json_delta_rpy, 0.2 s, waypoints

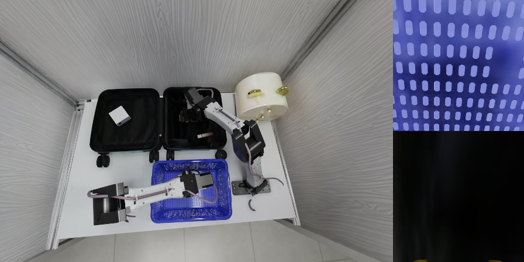R 382 9 41, 6 46 -89, 11 -89 -45, 28. L 36 30 52, -4 9 -100, -100 -7 3, 14. Camera 58 1 881, 29 -5 -96, -7 -100 4

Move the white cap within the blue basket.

{"right": {"position": {"x": 2.7, "y": -2.8, "z": 19.1}, "rotation": {"roll": -3.0, "pitch": 16.3, "yaw": -22.6}, "grip": 0.23}, "left": {"position": {"x": 7.6, "y": 3.6, "z": 6.9}, "rotation": {"roll": 15.2, "pitch": -0.6, "yaw": -3.1}, "grip": 0.07}}
